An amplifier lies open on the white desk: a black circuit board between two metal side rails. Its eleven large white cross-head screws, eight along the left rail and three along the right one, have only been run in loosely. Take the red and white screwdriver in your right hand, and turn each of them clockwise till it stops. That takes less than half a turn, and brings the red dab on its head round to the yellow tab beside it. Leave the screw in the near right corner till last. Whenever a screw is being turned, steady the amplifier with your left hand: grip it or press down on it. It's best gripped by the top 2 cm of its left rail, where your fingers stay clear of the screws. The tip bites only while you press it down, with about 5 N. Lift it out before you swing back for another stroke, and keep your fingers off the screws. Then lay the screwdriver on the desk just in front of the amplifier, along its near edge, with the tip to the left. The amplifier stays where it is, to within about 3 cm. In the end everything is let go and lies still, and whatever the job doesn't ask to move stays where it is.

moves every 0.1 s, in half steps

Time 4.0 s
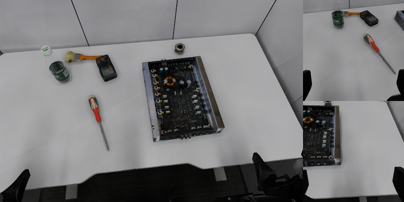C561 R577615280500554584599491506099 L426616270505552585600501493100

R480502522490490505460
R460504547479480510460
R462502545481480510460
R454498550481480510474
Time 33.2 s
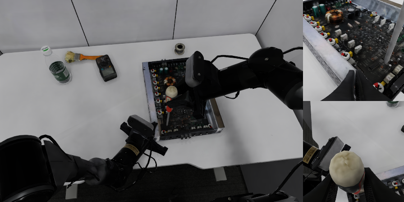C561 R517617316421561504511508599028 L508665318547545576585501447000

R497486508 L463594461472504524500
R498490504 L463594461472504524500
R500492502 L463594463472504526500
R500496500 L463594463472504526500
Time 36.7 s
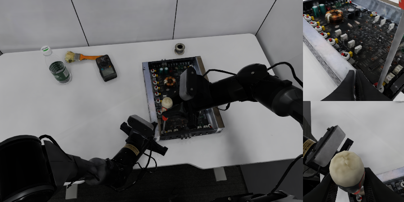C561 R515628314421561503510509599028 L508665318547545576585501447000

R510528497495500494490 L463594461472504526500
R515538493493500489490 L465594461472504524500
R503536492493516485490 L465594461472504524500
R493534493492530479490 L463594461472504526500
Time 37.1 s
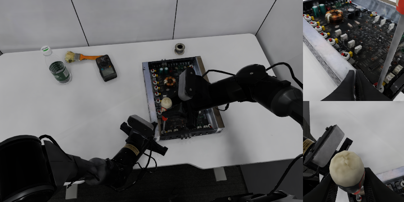C561 R514628314422562505513508599028 L508665318547545576585501447000

R488536495490544477490 L463594461472504526500
R488536497488550477490 L463594461472504526500
R496538500488550477490 L463594461472504524500
R500540498486550479490 L463594463472504524500
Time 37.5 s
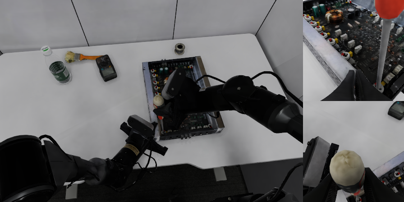C561 R510629316431568525540508591028 L508665318547545576585501447000

R506540497486546481490 L463594463472504526500
R511542493485544483490 L463594461472504526500
R515542491485538485490 L463594461472504526500
R519544490485536485490 L465594461472504524500
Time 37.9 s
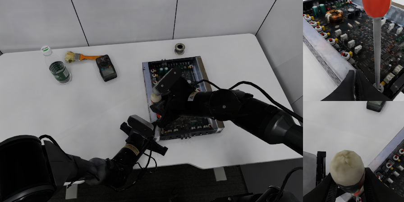C561 R509629319442571539562507578028 L508665318547545576585501447000

R521546488485534487490 L463594461472504524500
R525546486485532487490 L463594461472504524500
R527546486485532487490 L463594461472504526500
R529546486487532487490 L463594461472504526500
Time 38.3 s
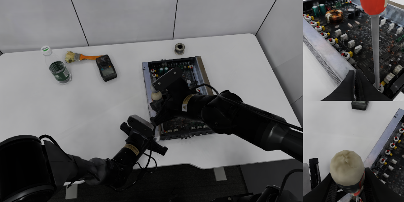C561 R509629321450572548574506567028 L508665318547545576585501447000

R531544487487532487490 L463594461472504526500
R533544487489534489490 L463594461472504524500
R535542489489536489490 L463594461472504524500
R535540489491540491490 L463594463472504526500
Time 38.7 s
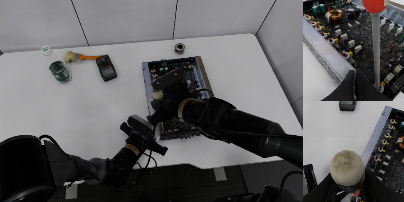C561 R510629321457571556583506556028 L508665318547545576585501447000

R537538487493544493490 L463594463472504526500
R537536487494548496490 L463594461472504526500
R538534483496554498490 L465594461472504524500
R538532481500558498490 L465594461472504524500
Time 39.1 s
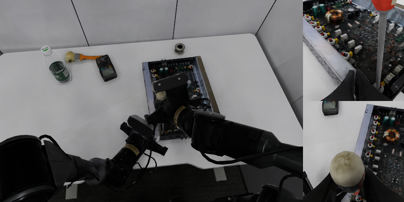C561 R513628320470570565593506537028 L508665318547545576585501447000

R532532477502558500490 L463594461472504526500
R528530474506558501490 L463594461472504526500
R523530470508556501490 L463594461472504526500
R519526466510556501490 L463594461472504524500
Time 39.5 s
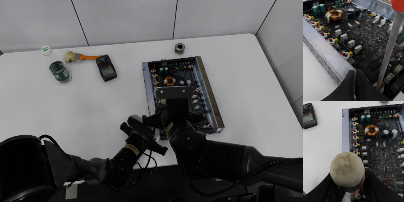C561 R516628317490564576599507508028 L508665318547545576585501447000

R508504481512538503490 L463594463472504524500
R500484498512520505490 L463594463472504526500
R500478504507506507490 L463594461472504526500
R500470502505502510490 L463594461472504526500
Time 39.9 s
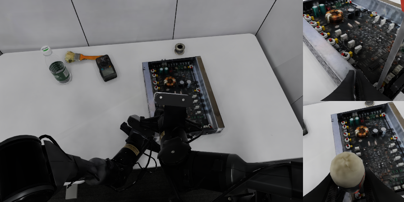C561 R517628315498562579600508496028 L508665318547545576585501447000

R500472502505500510490 L465594461472504524500
R500474504505500508490 L463594461472504524500
R499478506505500506490 L463594461472504526500
R497482506505500506490 L463594461472504526500
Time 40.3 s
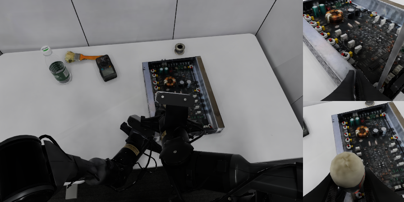C561 R517627314497562579599510496028 L508665318547545576585501447000

R497482506505500506490 L463594461472504526500
R497482506506500504490 L463594461472504524500
R497484506506500504490 L463594463472504524500
R498486504 L463594463472504526500
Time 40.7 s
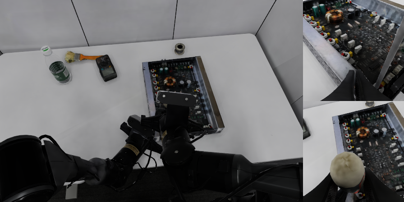C561 R517626315497561579599512495028 L508665318547545576585501447000

R498490504 L463594461472504526500
R500494502 L463594461472504526500
L465594461472504524500
L463594461472504524500
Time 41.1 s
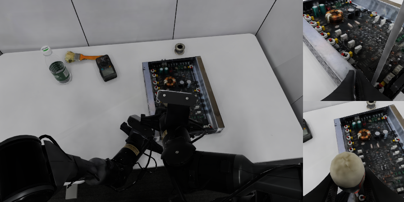C561 R517625315496560580599513496028 L508665318547545576585501447000

L463594461472504524500
L463594461472504526500
R501492512498484498490 L463594461472504526500
R500486522494468496490 L463594461472504526500
R498484528495456494490 L463594461472504524500
R495490530495450492490 L463594461472504524500
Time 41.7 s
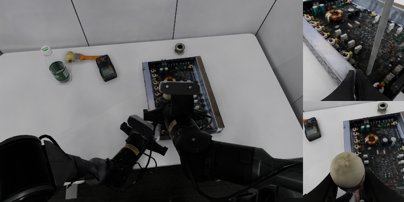C561 R517621319484560578599512511028 L508665318547545576585501447000

R492496527495448492490 L463594461472504526500
R488496525495448492490 L463594463472504526500
R482496523495450494490 L463594463472504526500
R480494520496452496490 L463594461472504524500
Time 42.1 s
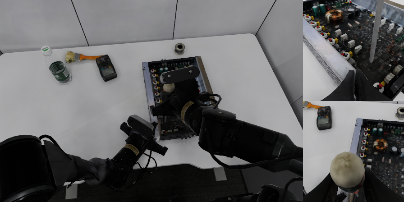C561 R517621324469565569593506536028 L508665318547545576585501447000

R478490518498456498490 L463594461472504524500
R476486518500460500490 L465594461472504526500
R477486516502462502490 L463594461472504526500
R476488518502464502490 L463594461472504526500
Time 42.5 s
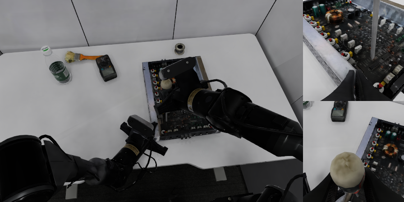C561 R515621325457568559583504556028 L508665318547545576585501447000

R476490520502464502490 L463594461472504524500
R476490522502464502490 L463594461472504524500
R478492522504460502490 L463594461472504526500
R480494520504458502490 L463594463472504526500
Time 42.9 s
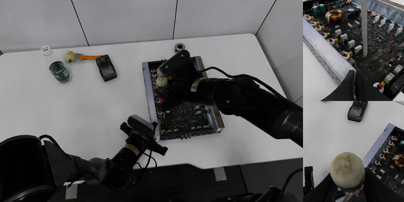C561 R512620327445569547568504573028 L508665318547545576585501447000

R482498519504454500490 L463594463472504526500
R484498519504454500490 L463594461472504524500
R487502517504454500490 L465594461472504524500
R489502515502454500490 L465594461472504526500
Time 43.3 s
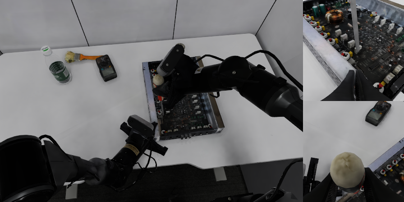C561 R510621328436570531545502589028 L508665318547545576585501447000

R491504511502454502490 L463594461472504526500
R493504509502454502490 L463594461472504526500
R495506508504454504490 L463594463472504524500
R496506506503454506490 L463594463472504524500
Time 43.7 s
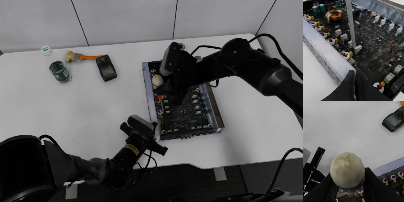C561 R509622328430571514519500598028 L508665318547545576585501447000

R496506504503454508490 L463594461472504524500
R496506502501454508490 L463594461472504526500
R498508502501454508490 L463594461472504526500
R500510500501454510490 L463594461472504526500
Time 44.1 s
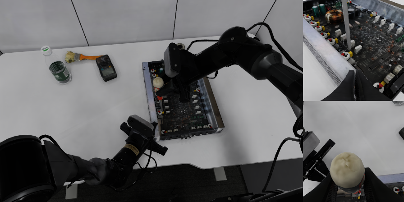C561 R510624327428570495491498600028 L508665318547545576585501447000

R500506502499470510490 L465594461472504524500
R498502504499486508490 L463594461472504524500
R495498508497498508490 L463594461472504526500
R495496510497502506490 L463594461472504526500
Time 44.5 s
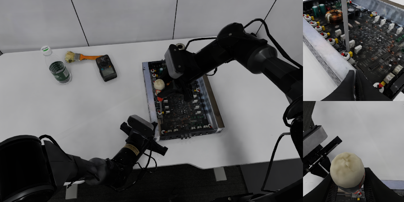C561 R510625327429569487481498598028 L508665318547545576585501447000

R495498510497504506490 L463594461472504526500
R495498508497504506490 L463594461472504524500
R495498508497504506490 L463594463472504524500
R496498506 L463594461472504526500
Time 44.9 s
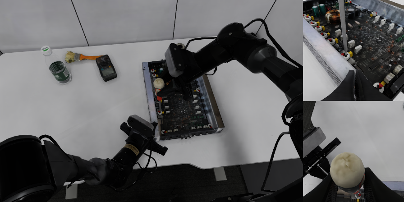C561 R510624327427567487482498598028 L508665318547545576585501447000

R498500504 L463594461472504526500
L463594461472504526500
L463594461472504524500
L463594461472504524500
R502508504 L463594461472504526500
R503516506496500500490 L463594463472504526500
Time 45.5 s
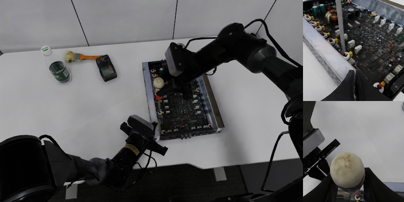C561 R510625328426567487482499598028 L508665318547545576585501447000

R506524504494500497490 L463594463472504526500
R506528503494500496490 L463594461472504524500
R510534497493500493490 L465594461472504524500
R515542493493498489490 L465594461472504526500
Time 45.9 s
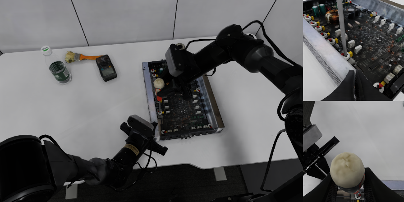C561 R510627329427567486482501598028 L508665318547545576585501447000

R508540495493514487490 L463594461472504526500
R502538498491530487490 L463594461472504526500
R498540498491544487490 L463594461472504524500
R496540500489548485490 L463594461472504524500
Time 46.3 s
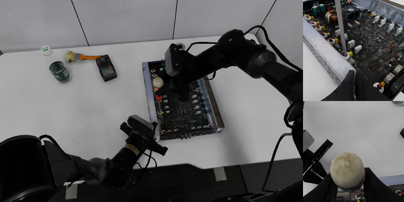C561 R509627330426567497498502600028 L508665318547545576585501447000

R496540500489550485490 L463594463472504524500
R498542500489548485490 L463594463472504526500
R500542498489548487490 L463594461472504526500
R500542496489548487490 L463594461472504526500
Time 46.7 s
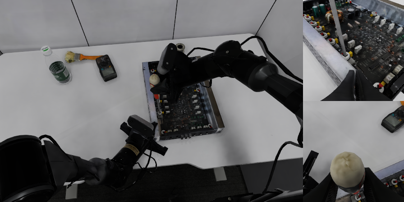C561 R507627333429569517527504596028 L508665318547545576585501447000

R504544494487548487490 L465594461472504526500
R506544495487546487490 L463594461472504524500
R508546495487546489490 L463594461472504524500
R511546493485546489490 L463594461472504524500
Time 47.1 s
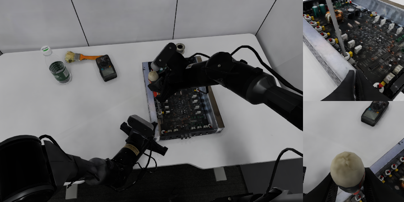C561 R507627336438570535553505585028 L508665318547545576585501447000

R515548491485544489490 L463594461472504526500
R517550487485542489490 L463594461472504526500
R517550485485538487490 L463594463472504526500
R519552484485534487490 L463594461472504524500
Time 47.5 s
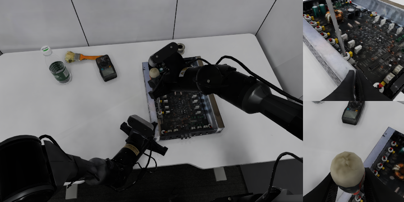C561 R508627338448571548573506569028 L508665318547545576585501447000

R522552482485532487490 L463594461472504524500
R524552482485530487490 L463594461472504526500
R526552482485530487490 L463594461472504526500
R528552482487532487490 L463594461472504526500
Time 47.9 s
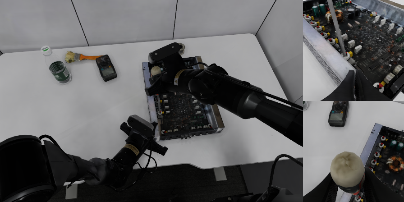C561 R509627340458571556584507554028 L508665318547545576585501447000

R528550482487534489490 L463594461472504524500
R530548482487536489490 L463594461472504524500
R530548482489540489490 L463594461472504526500
R531546485489544489490 L463594463472504526500
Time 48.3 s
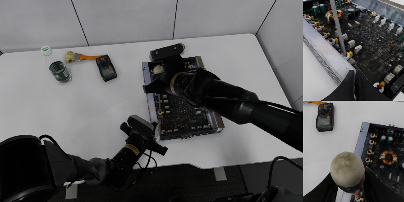C561 R511627340468571563592508538028 L508665318547545576585501447000

R531544485491550491490 L463594463472504526500
R531542485491552493490 L463594461472504524500
R530540482491554493490 L465594461472504524500
R528540482493554493490 L465594461472504526500
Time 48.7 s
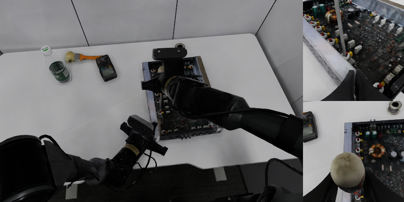C561 R514627340484571569599510512028 L508665318547545576585501447000

R526538480495554494490 L463594461472504526500
R524538478494552496490 L463594461472504526500
R522536476496552496490 L463594463472504524500
R518536473496550496490 L463594461472504524500
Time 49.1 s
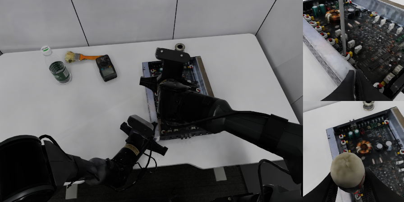C561 R517627339503570571598512484028 L508665318547545576585501447000

R515534471499550494490 L463594461472504524500
R513534471499548494490 L463594461472504526500
R509532469499548494490 L463594461472504526500
R505532468499548494490 L463594461472504526500
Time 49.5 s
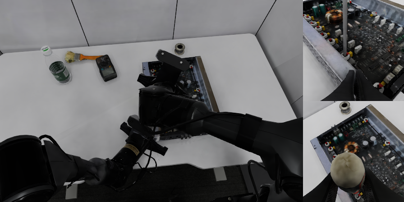C561 R519627336522568570590514458028 L508665318547545576585501447000

R502510482502532498490 L463594461472504526500
R498486496506516501490 L463594461472504524500
R498478498506504503490 L463594461472504524500
R498470496508500505490 L463594463472504524500
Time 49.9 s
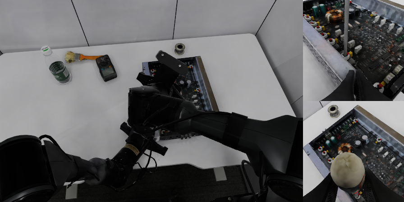C561 R520627335530568567584515448028 L508665318547545576585501447000

R498472498508500505490 L463594461472504526500
R498474498508500503490 L463594461472504526500
R498476500506498503490 L463594461472504526500
R498478500506498501490 L463594461472504524500
R498478502508498501490 L463594461472504524500
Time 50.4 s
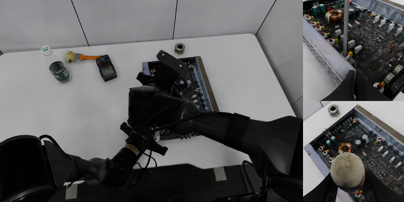C561 R520626334529568567584516448028 L508665318547545576585501447000

R498478502508498503490 L463594461472504526500
R500480502506500501490 L463594461472504526500
R502486504 L463594461472504526500
R502490504 L463594463472504524500
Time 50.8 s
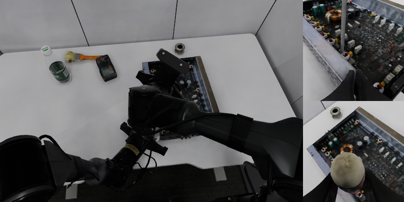C561 R519624334529567568584517448028 L508665318547545576585501447000

R500496502 L463594461472504524500
L463594461472504526500
L463594461472504526500
L463594461472504526500
L463594461472504524500
R501496508500484500490 L463594461472504524500
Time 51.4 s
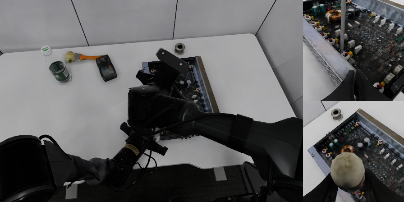C561 R519623334528566569584517449028 L508665318547545576585501447000

R501494514498468500490 L463594461472504526500
R500492520496454498490 L463594461472504526500
R500496524497450494490 L463594463472504526500
R496498526499448494490 L463594463472504524500
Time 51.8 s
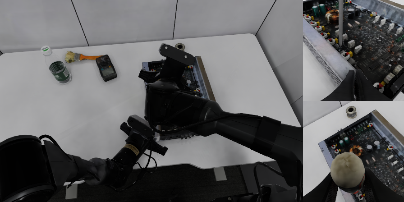C561 R519621337513567573593517468028 L508665318547545576585501447000

R492498523499448494490 L463594461472504524500
R490498523499448494490 L465594461472504526500
R486498523499448494490 L463594461472504526500
R484502521498448496490 L463594461472504526500
